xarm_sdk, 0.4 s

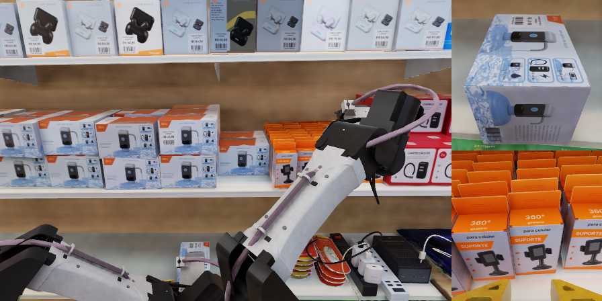R 280 -410 404, 97 0 -25, -1 -100 -1, 22. L 275 -83 75, 96 7 -26, 7 -100 -1, 93. Camera -321 -173 577, 96 1 -26, 1 -100 0
right.set_servo_cartesian([280.4, -410.1, 403.6, -177.1, -75.6, -3.2])
right.set_gripper_position(201)
left.set_servo_cartesian([274.8, -83.4, 75.0, -178.7, -74.9, 2.9])
left.set_gripper_position(841)

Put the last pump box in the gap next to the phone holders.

right.set_servo_cartesian([280.5, -410.0, 403.6, -177.1, -75.6, -3.2])
right.set_gripper_position(195)
left.set_servo_cartesian([305.5, -80.7, 66.8, -173.9, -73.9, -2.7])
left.set_gripper_position(849)
